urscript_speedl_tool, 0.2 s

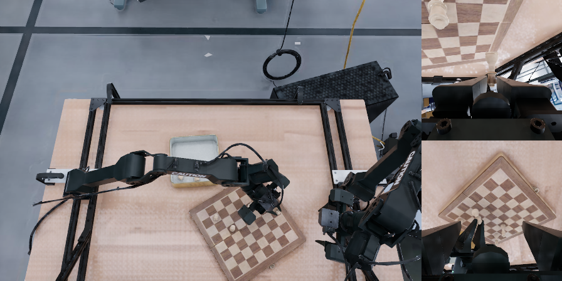R 307 867 107, -37 93 9, -22 0 -97, 79. L 205 959 166, 64 63 -44, 70 -24 67, 13. Camera 1069, 0 92 39, 100 0 0

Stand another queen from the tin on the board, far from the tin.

speedl(in_tool([0.000, 0.000, 0.000, 0.00, 0.00, 0.00]), a=5) # right
rq_move(3) # right
speedl(in_tool([-0.055, -0.010, 0.106, -0.15, -0.32, -0.51]), a=5) # left
rq_move(255) # left
